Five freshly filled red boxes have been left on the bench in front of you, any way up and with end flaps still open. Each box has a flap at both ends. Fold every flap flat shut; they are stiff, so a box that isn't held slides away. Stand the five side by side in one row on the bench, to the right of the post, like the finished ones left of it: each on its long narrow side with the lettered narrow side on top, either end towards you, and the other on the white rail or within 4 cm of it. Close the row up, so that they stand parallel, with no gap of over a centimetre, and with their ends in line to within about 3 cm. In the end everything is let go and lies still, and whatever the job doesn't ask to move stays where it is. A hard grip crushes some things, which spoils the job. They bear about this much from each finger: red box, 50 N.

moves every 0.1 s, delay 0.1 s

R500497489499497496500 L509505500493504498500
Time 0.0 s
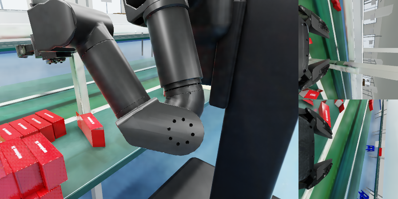C522 R543562552423557528533499594082e627539462 L415528408451526583586497551083e508551329

R501493477499493491500 L518509500487508497500
R500490473500491489500 L521507500484509498500
R501491473500492490500 L521509499484509497500e456481476
R501491473499492490500 L521507500484509497500e451480481
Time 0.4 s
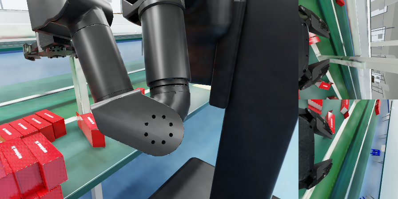C522 R544560544428566520524498597082e631534465 L423533409462544581591501542083e497546322

R501491473499492489500 L520508498484509497500
R501491473500491489500 L519506499485509498500
R501491472499491490500 L520510496483509496500e453439463
R501491472499492490500 L524512496481510495500e452430468
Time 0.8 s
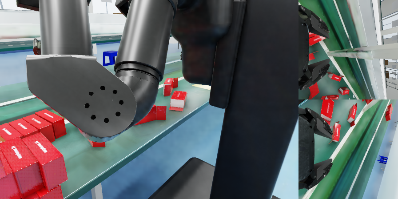C522 R544557533437577510512497599082e635526472 L431536409473561574595505530083e479532312

R501491473499492490500 L525512497481511495500e456425475
R500491473499491490500 L524513497482511495500
R501491474500492489500 L523514497483509495500
R501492475500492490500 L521512498485508496500
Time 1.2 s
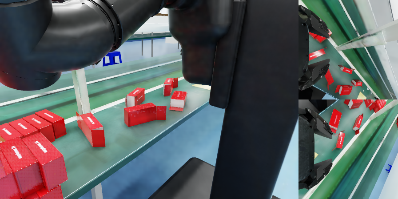C522 R545553521449586502500498600082e637518481 L440541408487580559599505515083e461505304

R499493479500493492500 L518511498487507496500
R500494483500495494500 L514509498489506497500
R500497490500497497500 L507505499494503498500
R500497495500498497500 L506504499496503499500
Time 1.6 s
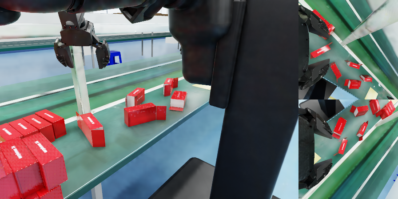C522 R545551513458591497491499600082e635510490 L447544408496589546600502505083e451489308

R501496494500498496500e501469515 L507504499495503499500
R501495497501499497500e501469513 L507504500495503498500
R501494500502500498500 L505503500496502499500
R501496499501499498500 L505503499496502499500
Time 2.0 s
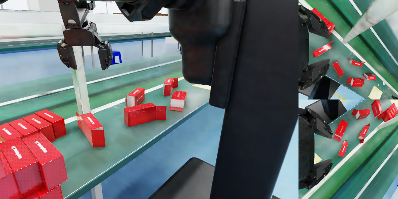C522 R545550509462592495488501599082e635501494 L449545407499591540600501501083e448483311

R501497497500499497500 L505503499496502499500
R501498495500499497500e498483508 L504503500496501499500
R500497499501499498500 L504503500497501499500
R500498499 L503502500
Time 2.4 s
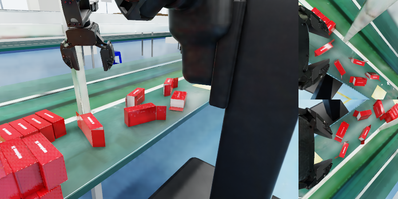C522 R545549507465594494486501599082e634495497 L451546407500593536600500499083e445479314

hold
hold
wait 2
R489503493501494499485
R477506485501488499485
